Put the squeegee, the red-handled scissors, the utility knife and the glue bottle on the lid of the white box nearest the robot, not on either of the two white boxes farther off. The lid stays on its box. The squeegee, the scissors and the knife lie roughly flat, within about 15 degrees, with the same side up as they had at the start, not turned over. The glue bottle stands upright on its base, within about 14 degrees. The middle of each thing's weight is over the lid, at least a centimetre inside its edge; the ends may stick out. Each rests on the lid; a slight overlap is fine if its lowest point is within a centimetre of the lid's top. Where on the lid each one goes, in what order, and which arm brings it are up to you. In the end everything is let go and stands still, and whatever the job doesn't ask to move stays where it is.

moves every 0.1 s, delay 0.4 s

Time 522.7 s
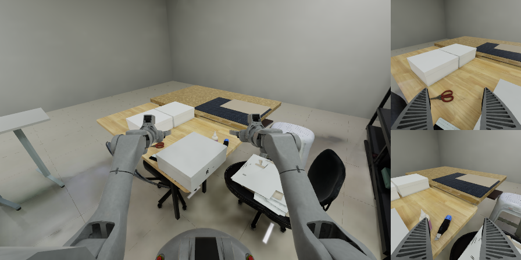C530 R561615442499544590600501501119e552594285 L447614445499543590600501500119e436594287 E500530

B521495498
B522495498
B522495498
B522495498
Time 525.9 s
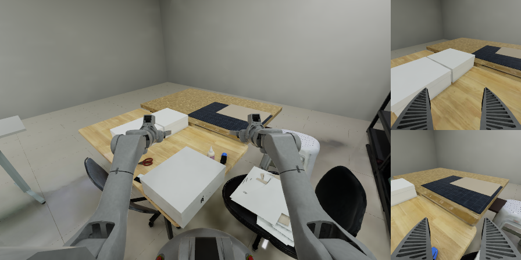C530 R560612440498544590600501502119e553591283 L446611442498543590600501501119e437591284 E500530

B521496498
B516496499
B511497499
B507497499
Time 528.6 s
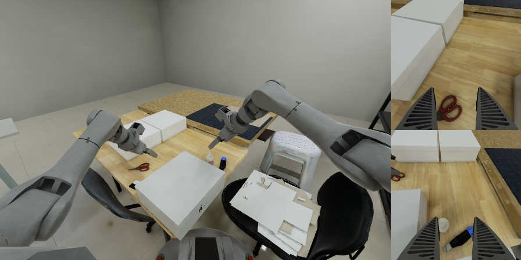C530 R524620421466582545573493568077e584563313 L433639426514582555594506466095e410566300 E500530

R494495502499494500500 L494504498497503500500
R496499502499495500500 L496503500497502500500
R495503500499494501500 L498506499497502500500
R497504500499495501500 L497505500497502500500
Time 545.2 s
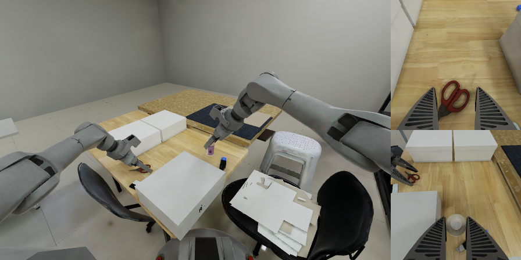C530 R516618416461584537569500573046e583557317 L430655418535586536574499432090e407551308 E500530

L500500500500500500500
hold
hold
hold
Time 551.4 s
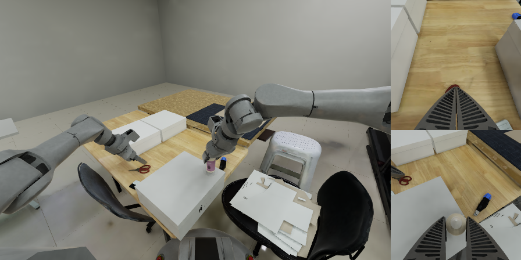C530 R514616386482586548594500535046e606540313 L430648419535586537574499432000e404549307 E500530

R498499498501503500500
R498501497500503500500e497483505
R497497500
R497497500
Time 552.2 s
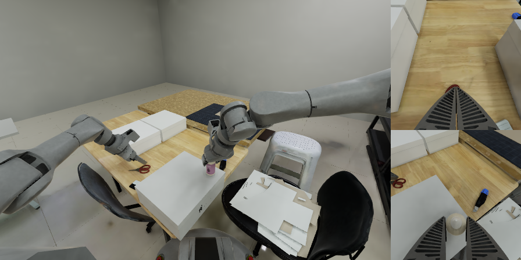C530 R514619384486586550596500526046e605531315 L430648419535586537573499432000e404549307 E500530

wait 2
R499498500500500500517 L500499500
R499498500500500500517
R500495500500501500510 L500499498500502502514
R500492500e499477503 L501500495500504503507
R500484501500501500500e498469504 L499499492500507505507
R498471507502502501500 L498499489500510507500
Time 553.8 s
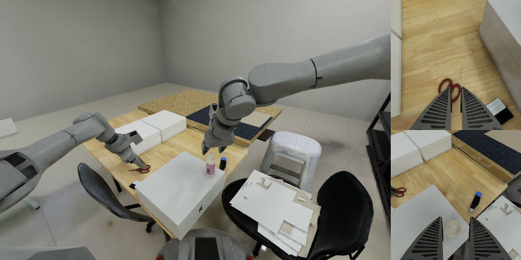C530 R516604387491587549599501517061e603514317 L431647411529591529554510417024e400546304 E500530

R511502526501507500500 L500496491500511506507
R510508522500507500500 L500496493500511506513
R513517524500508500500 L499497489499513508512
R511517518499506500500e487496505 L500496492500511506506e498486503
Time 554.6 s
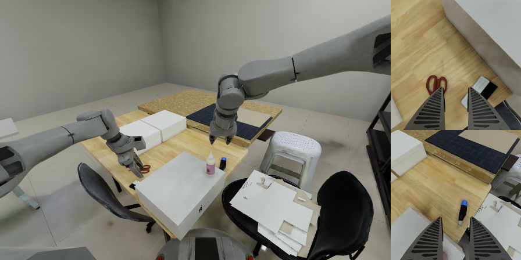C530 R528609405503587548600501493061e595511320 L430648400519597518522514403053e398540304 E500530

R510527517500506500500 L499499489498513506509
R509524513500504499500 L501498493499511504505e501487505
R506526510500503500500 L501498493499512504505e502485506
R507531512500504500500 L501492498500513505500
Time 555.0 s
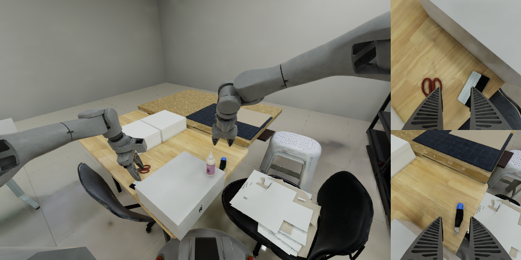C530 R532615413507587549599501485061e591513323 L430646396514598514505514401066e398536305 E500530

R507527509499504500500 L502495497499511504500
R504528506 L502499495498511504500
R503530504500502500500 L501501494498512504500
R503530502 L502501495498511504500e507488509
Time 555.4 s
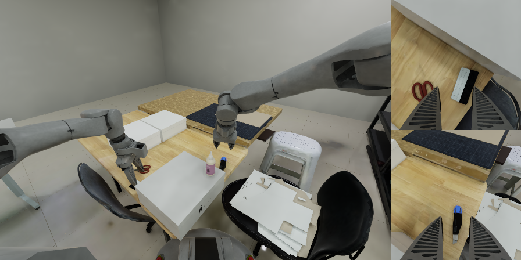C530 R535625419510587549598501478061e587519324 L429647391509599509487510401074e398532307 E500530

R501517502 L501500498499507502500e506486508
R501514501 L503493509501505500500
R500514501 L502499505500506501500
R501515500 L503503500499506502500
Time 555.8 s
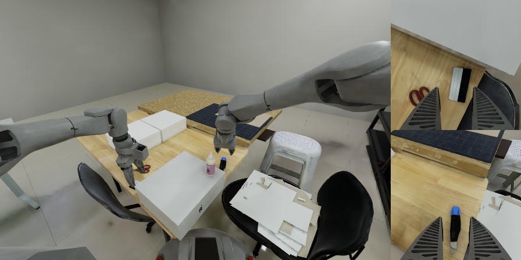C530 R538635422511587548597501475061e584527325 L429648387504600504470505405075e400531308 E500530

R501512500 L501503500499505502500e508492508
R501510500 L501502501499504501500e508489508
R500508500 L504495508501503500500
R500508501 L504498506
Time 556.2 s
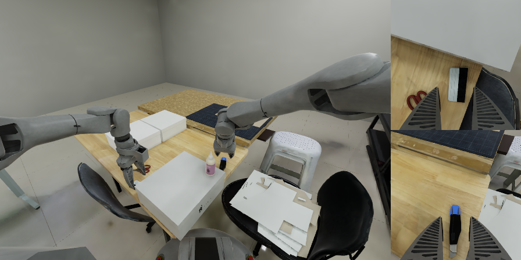C530 R538641423512587548597501474061e582531325 L429648387502600502462503407075e402528311 E500530

R501508501 L503501502500503500500
R501508500 L502502501500503500500e507492506
R501506500 L502502501500502501500e507490506
R500503500 L504494508
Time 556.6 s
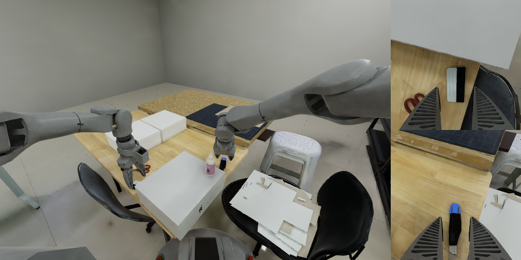C530 R538645423512587548597501474061e581533325 L429649386500600500458500409075e405525314 E500530

L504496505
L503499502
L503500502
L503500502
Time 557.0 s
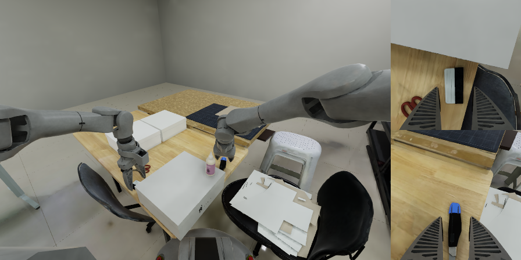C530 R538647423512587548597501474061e580535325 L428650386499600499455499411075e407524315 E500530

L502500501
L502500501
L502500501
L503500501
L503500501
L502500501
L503500501
L503500501
L502500501
L503500501
L503500501
L503500501
L502500501
L502500501
L502500501
L502500501
L502500501
L502500501
L502500501
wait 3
R500502500 L501503500
R499505500500501499500 L502505499
R498506499 L501507498
R498504498 L500505498
R499504499 L500505498e503494502
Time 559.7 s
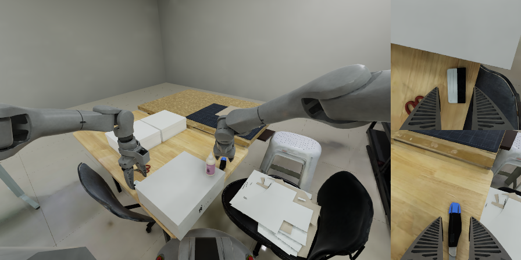C530 R538647423512587548597501474061e580535325 L429650387499600500455500411075e407523316 E500530

R499506499 L500506499500500499500e504493503
R498507499 L501501505
R499504499 L500500503
R500504500 L500502500
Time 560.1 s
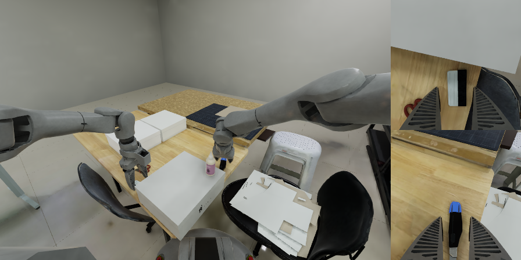C530 R537649423513587548596500474061e579537325 L430653386499600500455499411075e407524316 E500530

R500506500 L500504500
R499506499 L500505499
R499506499 L499505498e505495503
R499506500 L499505499e505494504
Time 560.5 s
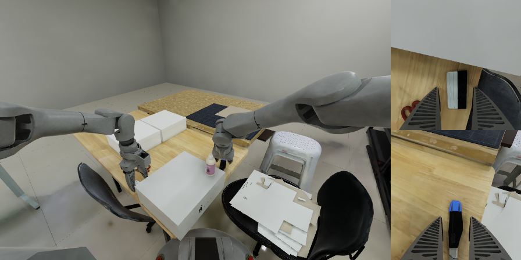C530 R537651423513587548596500473061e578538325 L430654386500600500455500411075e409523317 E500530

R500504499 L501497506
R499502499 L501499502
L500501500
L500502500
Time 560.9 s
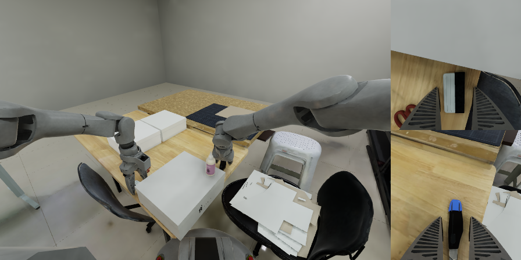C530 R537653423513587548596500473061e577540325 L430656385500600499455500411075e410523318 E500530

L499502500
L499502499
L500502499e504495503
L500503499e505495503
R500500500 L500500500
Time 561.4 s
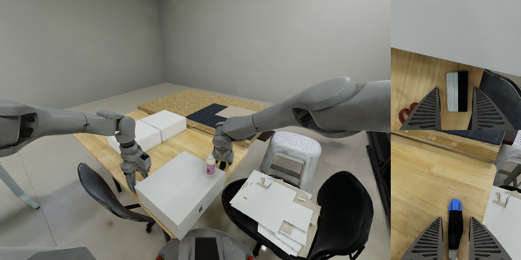C530 R537654423513587548596500473061e577540325 L430656386500600500455500411075e411522318 E500530

L500500500
hold
L497501499
R500502499 L497500500
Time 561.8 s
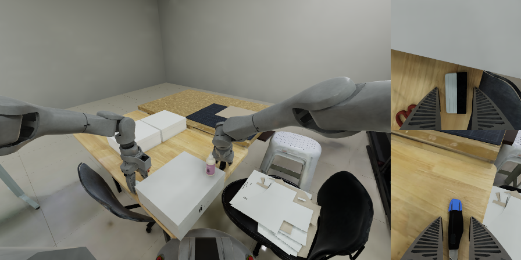C530 R537654423513587548596500473061e577540325 L430657386500600500455500411075e412522319 E500530

R500502499 L497499500
R500502500500500500495 L498499500499499500495
R500501500500500500495 L498500499499499500495
R500500500500500500492 L499500499500500500492
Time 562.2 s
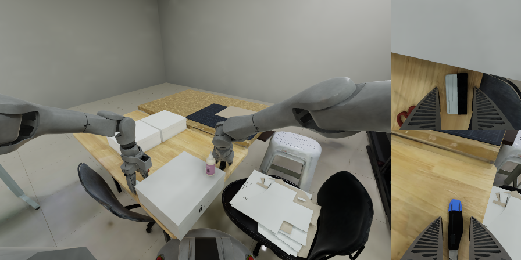C530 R537654423513587548596500473061e577540325 L431657386501600500455501411076e412521319 E500530

R500500500500500500492 L500500499500501500492
R500500500500500500492 L499500500500500500492
R500500500500500500492 L499500501500500500492
R500500500500500500492 L499500501500500500492
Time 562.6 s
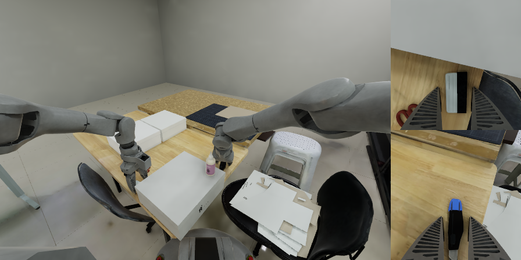C530 R537654423513587548596501473055e577541325 L431657386501600500456500410069e412521319 E500530

R500500500500500500492 L499500501500500500492
R500500500500500500492 L500500500500500500492
R500500500500500500492 L500500500500501500492
R500500500500500500492 L500500500500501500492
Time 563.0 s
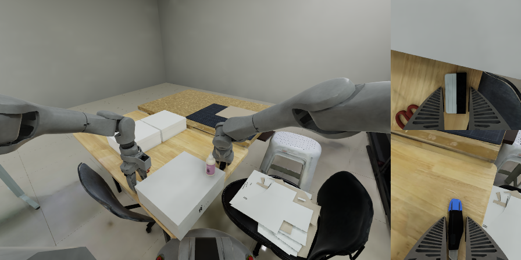C530 R537654423513587548596501473041e577541325 L431657385501600500456500410056e412521319 E500530

R500500500500500500495 L500500500500500500492
R500500500500500500495 L500500500500500500495
R500500500500500500506 L500500500500500500495
R500495500 L500495500500500500506
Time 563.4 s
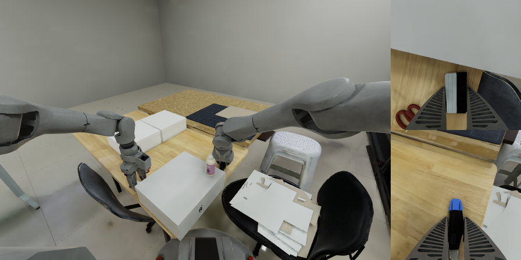C530 R537655423513587548596501473034e577541325 L430657386501600500456500410046e412521319 E500530

R500489500 L500489500
R501481502 L498481500
R500476502 L498477500
R500483502 L498485501
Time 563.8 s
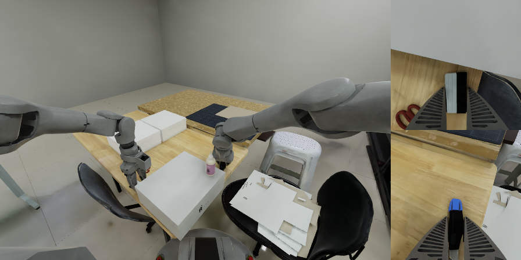C530 R537654423513587548596500474033e577540325 L431657386501600500456500410045e412521319 E500530

R500492503 L498494501
R500498502 L499498500
R500498501
R500498501
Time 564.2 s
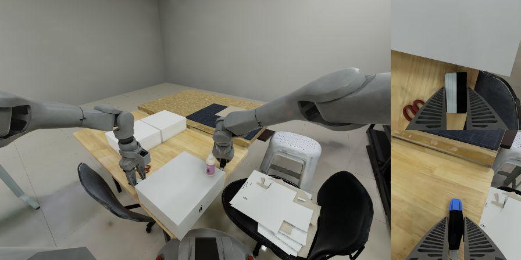C530 R537648422513587548597500474033e579536325 L431650385501600500455500410045e410517318 E500530

R500498501
R500498502
R500498502
hold
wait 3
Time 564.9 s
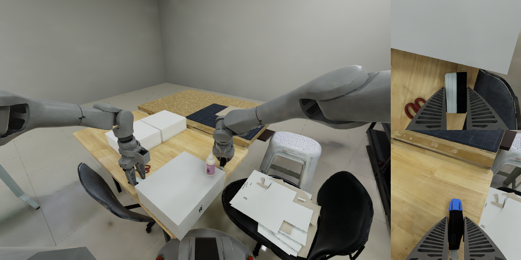C530 R537647423513587548596500474033e580535325 L431649386501600500456500410045e409516317 E500530

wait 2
R498485499500495500500 L498486501
R497469499500490500500 L497473503
R492459499500486500500 L498462504
R487456497500484499500 L499457503
R478462494501483499500 L504456500
R472469492501483500500 L509457496e496470490
R469481489500485500500 L516468490e498471491
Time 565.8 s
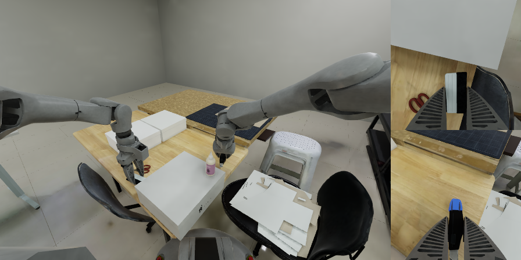C530 R535639422508587549598501483033e583529325 L430642386501600499456499410045e408513316 E500530

R468488489500487500500 L520475491
R469492490500488500500e496501501 L519483490
R468496490500489499500e494505502 L520494485
R469504486499490499500 L522502481e504487498
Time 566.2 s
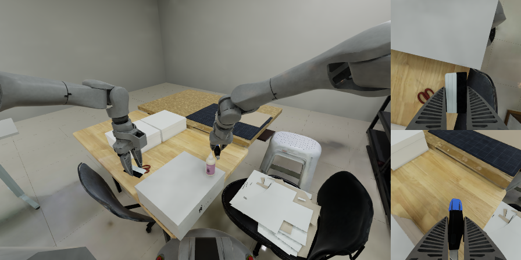C530 R525626419497587550600501506033e586518325 L432627383501600498456499410045e405504312 E500530

R470504487499490500500 L522505483e507486501
R469503488500490500500 L523501488
R470504489500490499500 L522505486
R472504490500491500500 L519507486
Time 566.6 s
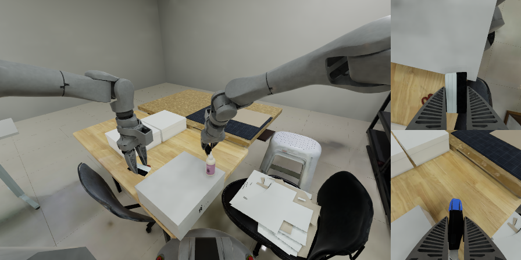C530 R512622416489586549598500522033e584517325 L441622377501600499456499410045e404498310 E500530

R481504493500494500500e494508502 L513506490
R486507494500494500500e495510501 L510509493e509494504
R490512494499494499500 L508511494e510494506
R491512494499495499500 L507507498
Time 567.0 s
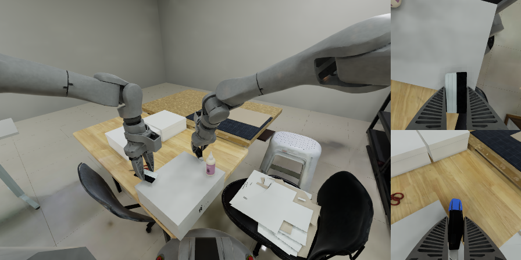C530 R500622412482587547594500535033e579518327 L449623371501600500456500410045e406495310 E500530

R493510496500495500500 L506507497
R495509496500496500500 L504508496
R497508496499497499500 L504508496
R497508497 L503508496
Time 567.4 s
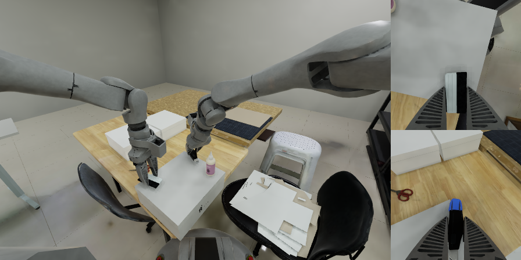C530 R494624410479586546591500542033e577520327 L453626368501600499456500410045e409494311 E500530

R497508497500497500500 L503507496
R496508497500497500500 L503507496e506498504
R497506497 L503506497e506497503
R499504499 L502501501
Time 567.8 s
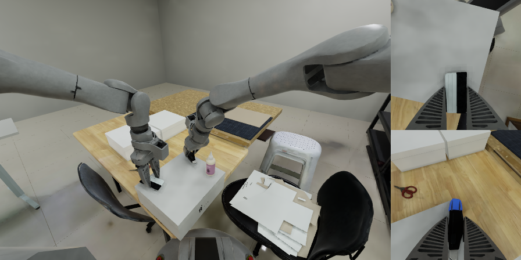C530 R491626409476587544589500546033e576521327 L455628367501600500456500410045e410494312 E500530

R501503499
R501503499
R501503499
R501503499
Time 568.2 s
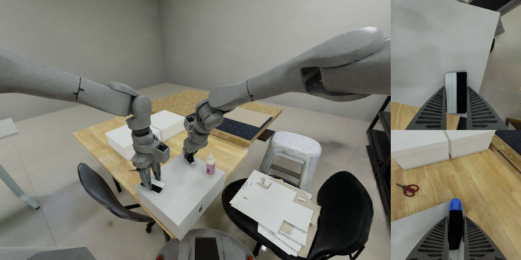C530 R489627408475587544587501549033e575522327 L456630366501600499456500410045e411494313 E500530

R501503499
R501503499
hold
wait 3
R500499501500499500517 L500500500500501500517
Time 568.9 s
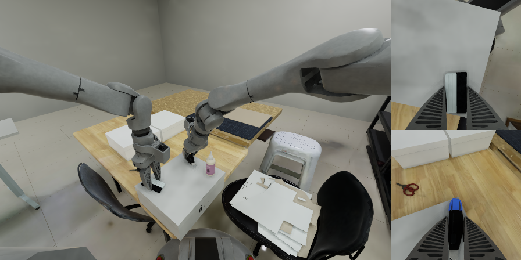C530 R490628408475587543587500549033e575522327 L456630366501600500456500410045e411494313 E500530

R500499501500499500517 L500500500500501500517
R501498501500500500510 L498496501500498500511
R502498500 L496493502500496501500
R501495500 L492487503500493501500
R501493500 L491481504500491500500
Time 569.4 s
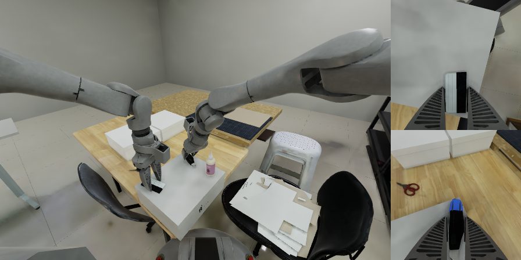C530 R489628408475587543587501549043e575522327 L456631365501600499455500410055e411494313 E500530

R501490499 L481482508500485500507
R500487499 L471486511500481500507
R500485499 L465491513501480501509
R500484500 L464494513500481501507
